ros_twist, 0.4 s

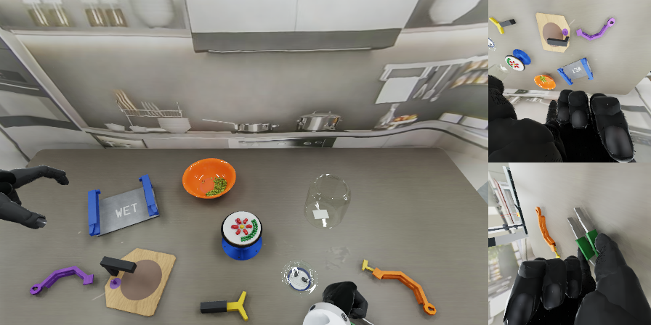R 306 -263 18, -19 -38 -90, -89 45 0, 25, tips -20 -131 176, -21 -174 175, -13 -137 112, 1 -131 102, 13 -132 90. L 370 332 311, -4 -62 -78, 93 27 -27, 94, tips -39 102 184, -38 216 180, 2 139 117, 13 138 106, 27 128 86. Camera 118 -33 696, 71 2 -70, 2 -100 -1

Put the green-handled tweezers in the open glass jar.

right_twist: {linear: {x: -0.001, y: 0.000, z: 0.076}, angular: {x: 0.00, y: 0.00, z: 0.00}}
right_gripper: {position: 0.024}
right_thumb: {thumb_x: 0.000, thumb_y: 0.000, thumb_z: 0.000}
right_index: {index_x: 0.000, index_y: 0.000, index_z: 0.000}
right_middle: {middle_x: 0.000, middle_y: 0.000, middle_z: 0.000}
right_ring: {ring_x: 0.000, ring_y: 0.000, ring_z: 0.000}
right_little: {little_x: 0.000, little_y: 0.000, little_z: 0.000}
left_twist: {linear: {x: 0.000, y: 0.000, z: 0.000}, angular: {x: 0.00, y: 0.00, z: 0.00}}
left_gripper: {position: 0.094}
left_thumb: {thumb_x: 0.000, thumb_y: 0.000, thumb_z: 0.000}
left_index: {index_x: 0.000, index_y: 0.000, index_z: 0.000}
left_middle: {middle_x: 0.000, middle_y: 0.000, middle_z: 0.000}
left_ring: {ring_x: 0.000, ring_y: 0.000, ring_z: 0.000}
left_little: {little_x: 0.000, little_y: 0.000, little_z: 0.000}
